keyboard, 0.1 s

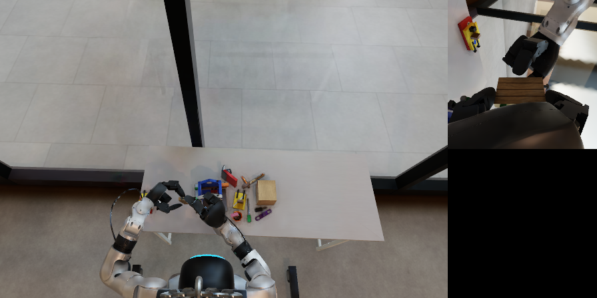R -101 899 253, -86 15 49, -20 -98 -6, 67, tips -23 46 131, -27 122 125, -51 43 53. L -133 912 261, 93 32 -20, 21 1 98, 23, tips 20 66 126, 15 90 124, 47 33 51. Camera 1110, 1 89 45, 100 -2 0

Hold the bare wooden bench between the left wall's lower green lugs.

R> x44 L> d2 f1 z6
